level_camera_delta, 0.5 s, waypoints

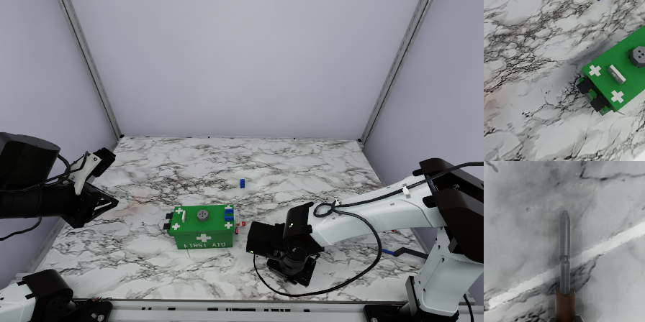R 131 626 282, 8 98 16, 88 1 -48, 9. L -285 407 339, 39 71 59, 84 0 -55, 18. Camera 643, 1 65 76, 100 -1 0

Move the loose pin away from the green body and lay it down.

R504501502500501500491 L500500500500500500501
